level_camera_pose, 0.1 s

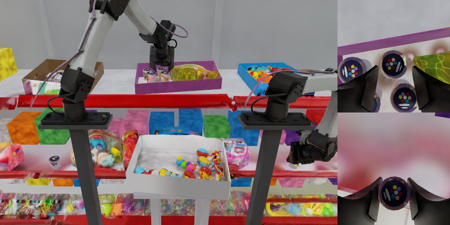R 584 716 967, -21 50 84, 98 5 21, 45. L -32 343 1183, 2 62 78, 100 2 -3, 60. Camera 763, 0 44 90, 100 0 0
R646679492479550584598505521045 L492586546502562578600502497060

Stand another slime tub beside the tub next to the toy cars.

R649680494483550585598501519034 L492586549503561580600501496060
